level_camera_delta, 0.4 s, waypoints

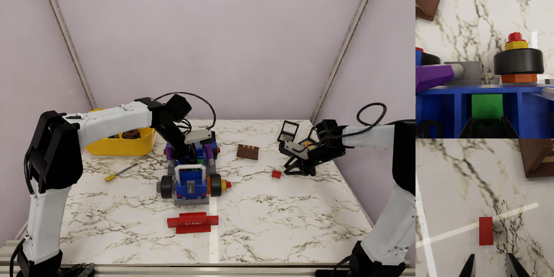R 307 586 514, -61 77 20, 30 0 95, 28. L -43 522 503, 51 86 3, 5 0 -100, 26. Camera 647, 1 65 76, 100 -1 0

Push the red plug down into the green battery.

R500500500500500500501 L497499497500500500474
